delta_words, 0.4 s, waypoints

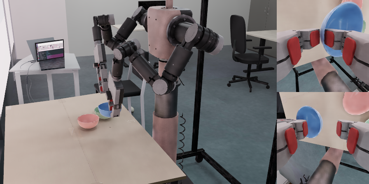R -194 608 1688, 14 89 -44, -25 46 85, 79. L -136 690 1543, -12 90 42, -25 -43 86, 11. Base. Camera 858, 0 34 94, 100 0 0

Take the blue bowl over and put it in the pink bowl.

R right 12 down 37 near 22 tipnear 1 close 15 L right 0 tipaway 0 close 1 B500500500
